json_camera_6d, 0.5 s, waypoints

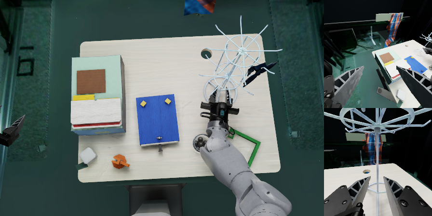R 231 -74 1112, 19 -89 42, 98 19 -5, 31. L -433 18 825, 31 -58 76, 93 34 -12, 78. Camera 1163, 0 -23 -97
{"right": {"position": [0.231, -0.074, 1.112], "rotation": [0.034, -0.424, -0.905, 0.980, 0.191, -0.053], "gripper": 0.031}, "left": {"position": [-0.433, 0.018, 0.825], "rotation": [0.189, -0.741, -0.644, 0.932, 0.342, -0.120], "gripper": 0.078}}

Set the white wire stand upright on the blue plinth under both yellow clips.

{"right": {"position": [0.233, -0.083, 1.116], "rotation": [0.042, -0.424, -0.905, 0.980, 0.193, -0.045], "gripper": 0.031}, "left": {"position": [-0.433, 0.018, 0.825], "rotation": [0.189, -0.741, -0.644, 0.932, 0.342, -0.120], "gripper": 0.078}}
